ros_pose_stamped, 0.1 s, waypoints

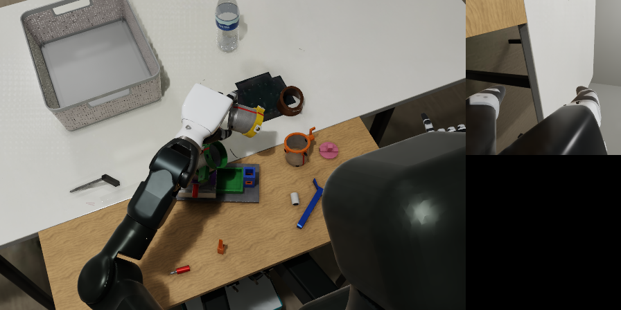R 392 -464 107, 87 -9 -49, 48 -13 87, 74, tips -18 24 218, -11 112 212, -21 60 145, -42 70 137, -64 81 133. L 531 -33 222, 14 -65 -75, 69 -48 54, 57, tips 22 77 187, 16 152 183, 26 99 132, 45 106 120, 66 117 112. Camera -4 184 1107, 44 -18 -88, -38 -93 0
right_pose: {position: {x: 0.3918, y: -0.4644, z: 0.1065}, orientation: {x: 0.664, y: 0.551, z: 0.354, w: 0.360}}
right_gripper: {position: 0.0738}
right_thumb: {thumb_x: -0.0179, thumb_y: 0.0243, thumb_z: 0.2175}
right_index: {index_x: -0.0112, index_y: 0.1120, index_z: 0.2122}
right_middle: {middle_x: -0.0210, middle_y: 0.0598, middle_z: 0.1451}
right_ring: {ring_x: -0.0418, ring_y: 0.0699, ring_z: 0.1365}
right_little: {little_x: -0.0639, little_y: 0.0808, little_z: 0.1334}
left_pose: {position: {x: 0.5312, y: -0.0326, z: 0.2225}, orientation: {x: 0.857, y: 0.377, z: -0.072, w: 0.345}}
left_gripper: {position: 0.0568}
left_thumb: {thumb_x: 0.0223, thumb_y: 0.0768, thumb_z: 0.1870}
left_index: {index_x: 0.0161, index_y: 0.1521, index_z: 0.1830}
left_middle: {middle_x: 0.0261, middle_y: 0.0986, middle_z: 0.1321}
left_ring: {ring_x: 0.0453, ring_y: 0.1061, ring_z: 0.1196}
left_little: {little_x: 0.0662, little_y: 0.1166, little_z: 0.1119}

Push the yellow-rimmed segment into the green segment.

right_pose: {position: {x: 0.3917, y: -0.4637, z: 0.1060}, orientation: {x: 0.665, y: 0.551, z: 0.356, w: 0.358}}
right_gripper: {position: 0.0809}
right_thumb: {thumb_x: -0.0180, thumb_y: 0.0250, thumb_z: 0.2176}
right_index: {index_x: -0.0113, index_y: 0.1115, index_z: 0.2122}
left_pose: {position: {x: 0.5063, y: 0.0080, z: 0.2415}, orientation: {x: 0.783, y: 0.389, z: -0.123, w: 0.470}}
left_gripper: {position: 0.0109}
